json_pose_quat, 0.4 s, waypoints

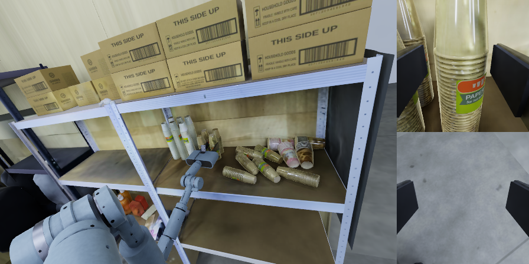R 562 -421 -287, 57 -2 -82, 0 -100 3, 88. L 648 757 107, 91 41 -1, 41 -91 1, 61. Base. Head 54 32. Camera 145 33 613, 47 78 -41, 77 -59 -24
{"right": {"position": [0.562, -0.421, -0.287], "rotation": [0.013, 0.954, 0.004, 0.300], "gripper": 0.088}, "left": {"position": [0.648, 0.757, 0.107], "rotation": [0.145, -0.693, -0.150, -0.690], "gripper": 0.061}, "base": [0.000, 0.000, 0.000], "head": [0.951, 0.559]}

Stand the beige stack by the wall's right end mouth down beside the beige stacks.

{"right": {"gripper": 0.087}, "left": {"position": [0.611, 0.738, 0.107], "rotation": [0.145, -0.693, -0.148, -0.690]}, "head": [0.949, 0.559]}
